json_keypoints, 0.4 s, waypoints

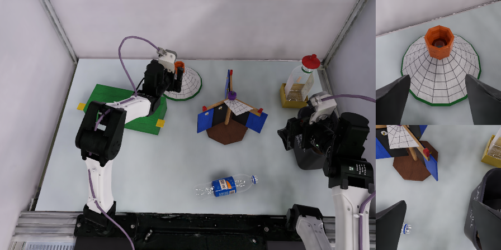R 243 -272 270, 84 33 -42, 37 -93 0, 90. L 553 112 134, 91 -30 -29, -32 -95 -4, 70. Camera -180 27 983, 51 2 -86, 2 -100 -1
{"right": {"points": [141.8, -312.2, 320.0, 222.7, -220.9, 269.5, 263.4, -323.2, 269.7]}, "left": {"points": [444.2, 148.1, 169.3, 538.9, 69.8, 132.8, 567.8, 154.9, 136.1]}}

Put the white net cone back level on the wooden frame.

{"right": {"points": [141.8, -312.2, 320.2, 222.5, -220.4, 269.7, 263.6, -323.7, 269.8]}, "left": {"points": [452.3, 145.7, 170.4, 546.2, 65.3, 136.7, 576.0, 150.5, 137.1]}}
